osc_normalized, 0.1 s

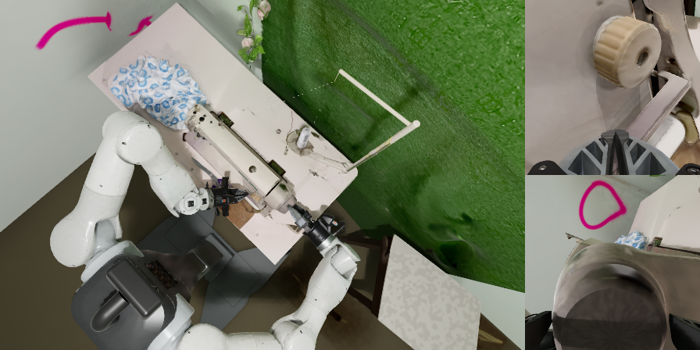R 451 -135 162, 6 100 -4, 34 -6 -94, 79. L 372 35 92, 66 -45 -60, -70 -66 -27, 0. Camera 326 -98 1133, 14 13 -98, 69 -72 1

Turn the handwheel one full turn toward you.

[0.001, 0.002, 0.000, 0.000, -0.011, -0.001, -0.70, 0.000, 0.000, 0.000, 0.000, 0.000, 0.000, 1.00]
